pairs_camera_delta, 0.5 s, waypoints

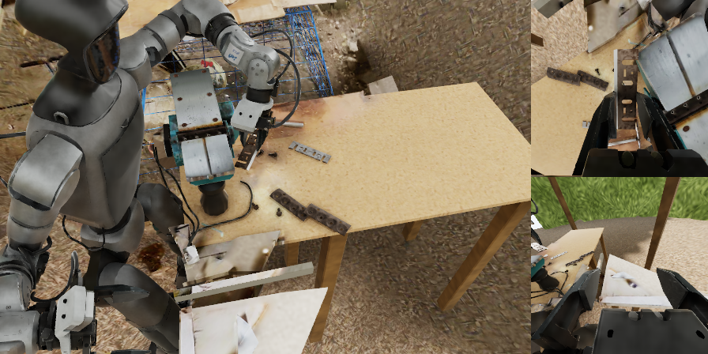R -178 209 637, 95 1 30, 18 79 -59, 80. L -29 -70 934, -14 83 53, -94 -27 18, 26. Camera 849, -1 -64 -77

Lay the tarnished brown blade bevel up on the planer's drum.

R: position x=+0 y=+0 z=+0 | L: position x=-90 y=-48 z=+21 rotation rx=-3.7 ry=+28.7 rz=+36.1 grip=-11
